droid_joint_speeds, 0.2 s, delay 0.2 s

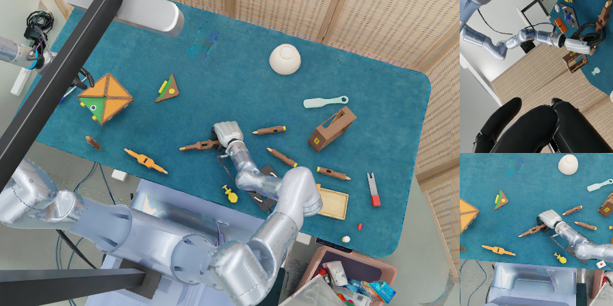R joints 58 -103 11 -72 -45 31 -30, 381 -7 8, -34 53 -78, 85 53 -1, 22, tips -20 91 115, -41 109 144, -39 76 93, -50 75 74, -64 75 60. L joints -39 -44 -15 -51 3 -68 0, 335 353 280, -7 -99 -12, 58 6 -81, 31, tips 12 93 122, 34 116 149, 30 72 85, 43 79 70, 57 75 56. Camera 7 -193 1224, 28 10 -95, 34 -94 0

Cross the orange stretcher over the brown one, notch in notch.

[0.04, 0.20, 0.00, -0.22, 0.14, 0.01, -0.07, 0.73, 0.000, 0.000, 0.000, 0.000, 0.000, 0.000, 0.000, 0.000, 0.000, 0.000, 0.000, 0.000, 0.000, 0.000, 0.000, 0.06, 0.21, -0.05, -0.57, 0.02, 0.51, 0.23, 0.71, 0.000, 0.000, 0.000, 0.000, 0.000, 0.000, 0.000, 0.000, 0.000, 0.000, 0.000, 0.000, 0.000, 0.000, 0.000]
